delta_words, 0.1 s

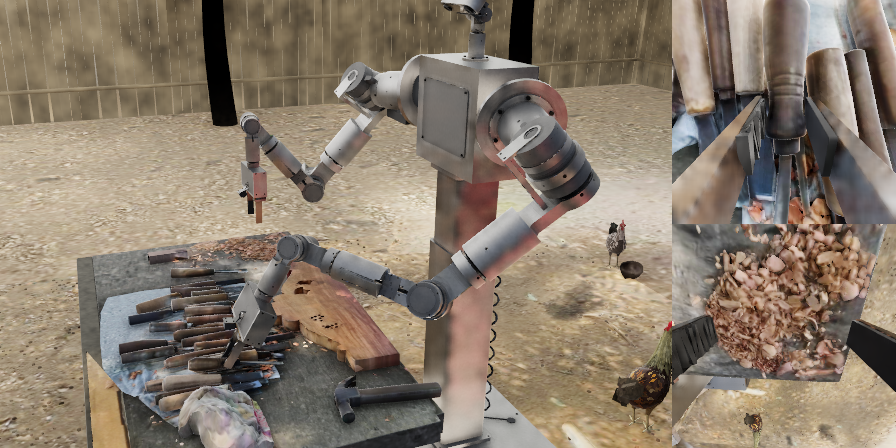R -271 789 2248, 0 100 -3, -36 2 93, 96. L -248 855 1438, -48 86 -14, -28 0 96, 27. Camera 908, 0 34 94, 100 0 0

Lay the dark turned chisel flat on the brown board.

L right 5 up 29 away 10 tipright 1 close 27
